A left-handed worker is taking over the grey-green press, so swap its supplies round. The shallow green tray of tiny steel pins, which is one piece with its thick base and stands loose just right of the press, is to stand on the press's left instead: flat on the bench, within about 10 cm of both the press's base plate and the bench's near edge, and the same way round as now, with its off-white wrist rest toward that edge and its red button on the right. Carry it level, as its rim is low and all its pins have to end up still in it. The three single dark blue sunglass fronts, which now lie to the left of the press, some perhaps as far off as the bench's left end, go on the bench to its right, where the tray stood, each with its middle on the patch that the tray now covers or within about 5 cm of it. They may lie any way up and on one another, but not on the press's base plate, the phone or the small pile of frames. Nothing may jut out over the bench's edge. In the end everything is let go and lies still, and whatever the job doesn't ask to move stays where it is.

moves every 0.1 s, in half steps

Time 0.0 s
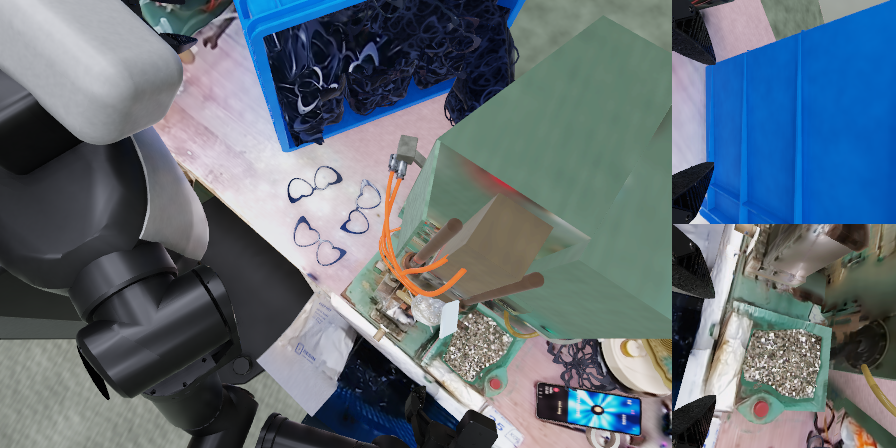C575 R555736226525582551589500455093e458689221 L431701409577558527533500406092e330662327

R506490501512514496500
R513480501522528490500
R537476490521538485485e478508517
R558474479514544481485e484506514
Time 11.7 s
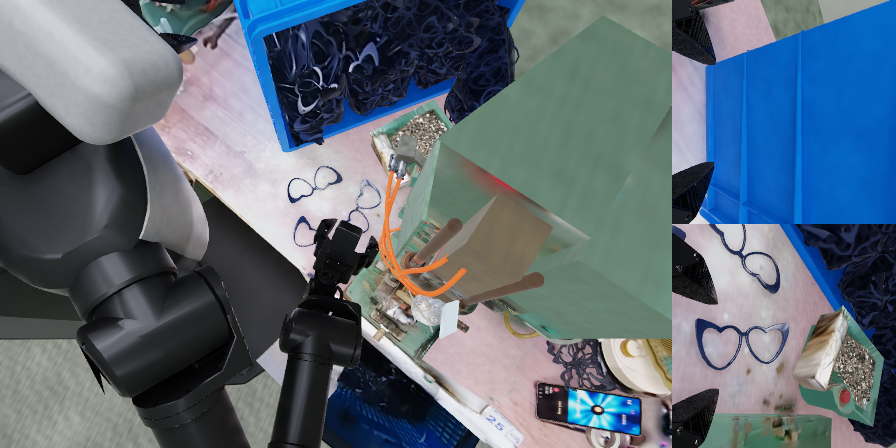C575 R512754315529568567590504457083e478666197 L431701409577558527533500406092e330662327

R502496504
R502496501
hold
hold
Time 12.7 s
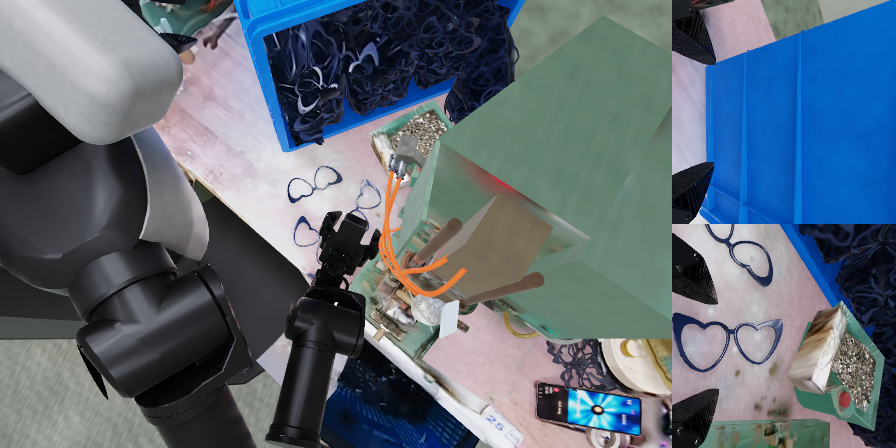C575 R515759320530567568590504456083e477672203 L431701409577558527533500406092e330662327

R504536512
R500526507
R499514502500500500468
R498508499498500499468
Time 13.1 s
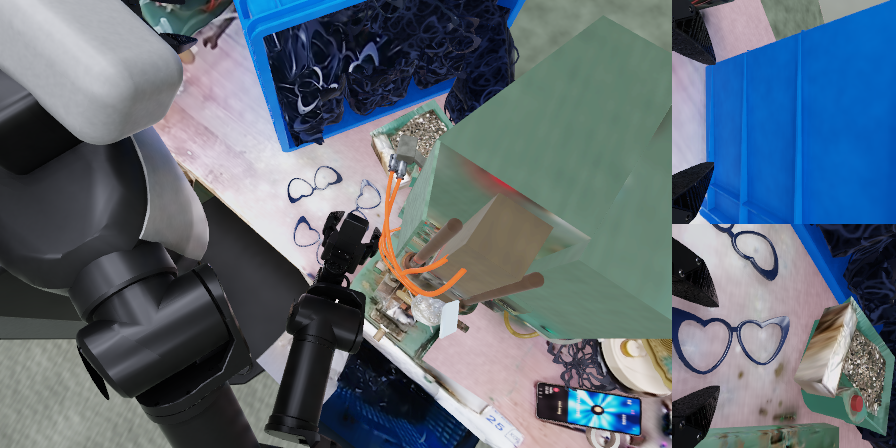C575 R516763321530567568590504456071e476675205 L431701409577558527533500406092e330662327

R498504499500500500474
R497502501500500500489
R497504501500500500489
R497504501500500500489
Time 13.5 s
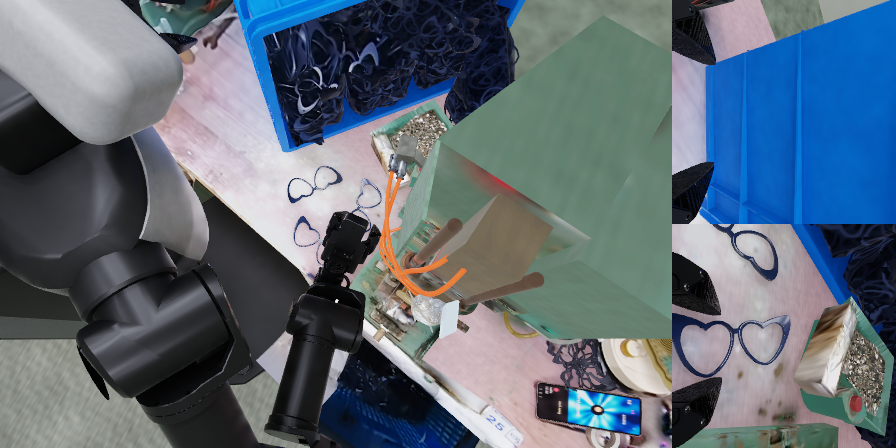C575 R516763322530567568590504456063e476675205 L431701409577558527533500406092e330662327

hold
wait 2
R493470489
R489438476
R476432440503508499490
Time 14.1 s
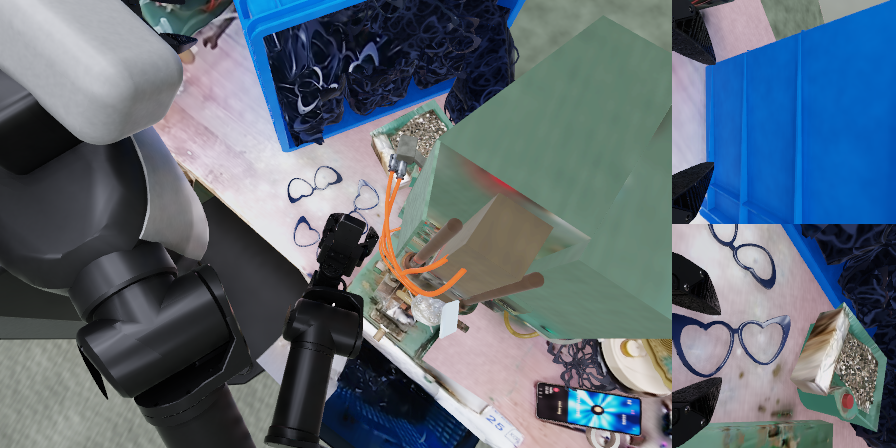C575 R514755318531567568589504455063e476669200 L431701409577558527533500406092e330662327

R462446406506512499490
R440478377504514505490
R441490369504516505490e459408434
R439504363502514504490e453418447
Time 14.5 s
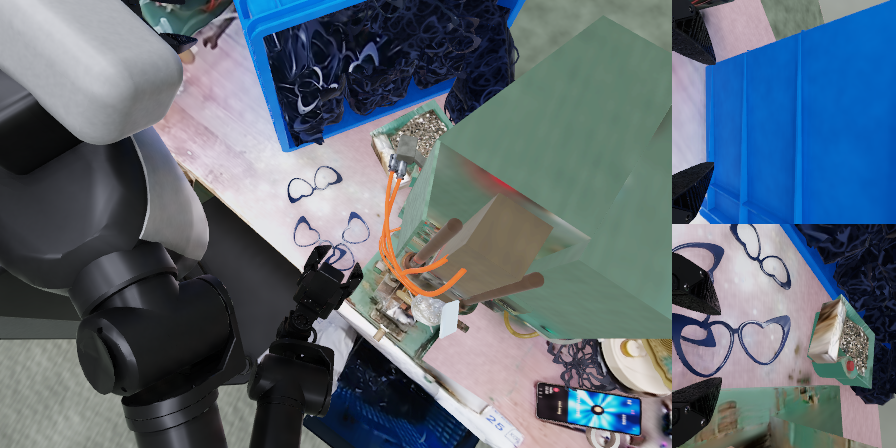C575 R504749295538563567583508445063e471651186 L431701409577558527533500406092e330662327

R443506361503514502490
R453512355502512501490
R459514354501510503490
R475512355
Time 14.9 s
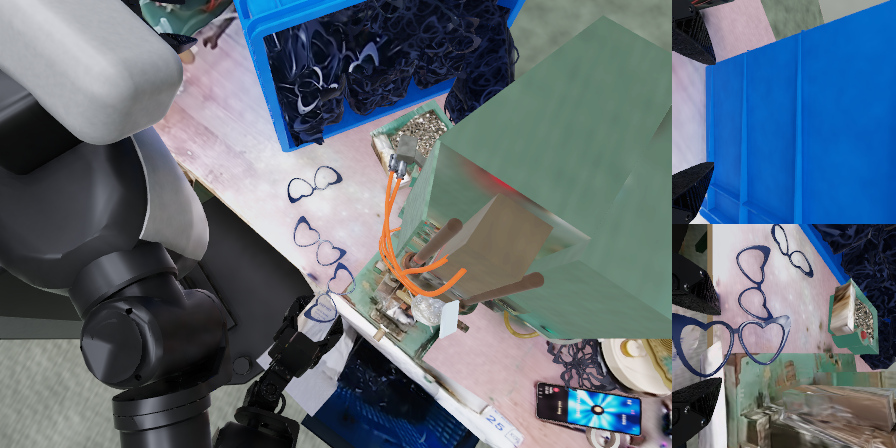C575 R496750266543561566578511439063e465639180 L431701409577558527533500406092e330662327

R487512355497502501490e461464487
R512512356495496497490e469472490
R532510355493492496490
R563506369492484495490
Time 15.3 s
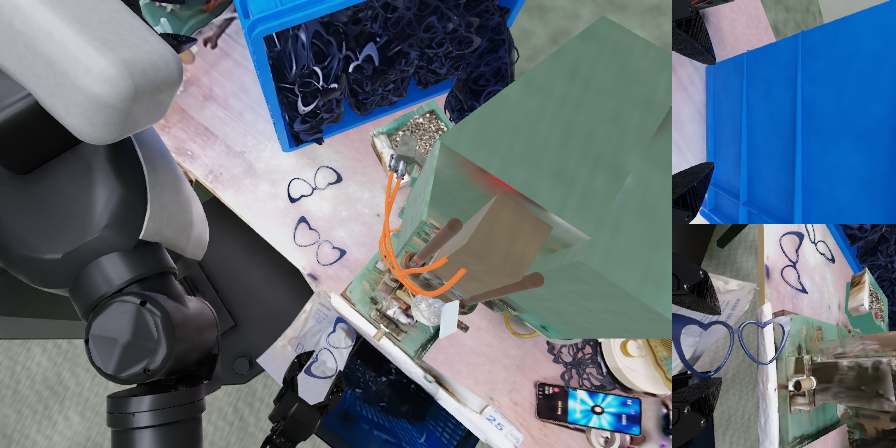C575 R498752238540562567582509443063e462634179 L431701409577558527533500406092e330662327

R580506380490480494490
R607500404491482492490e525510506
R622498421491484492490e522520507
R643490452494490491490
